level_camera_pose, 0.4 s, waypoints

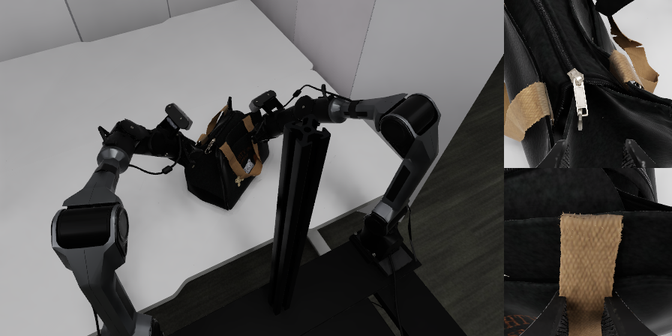R 6 784 732, -61 72 33, 62 18 76, 18. L -145 727 627, 53 70 47, 61 6 -79, 28. Camera 937, 0 79 61, 100 0 0
R501696433439572533562518576018 L464682407553570547561506421028

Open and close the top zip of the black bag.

R502697433440573532563519575000 L467680409541575551577501436000
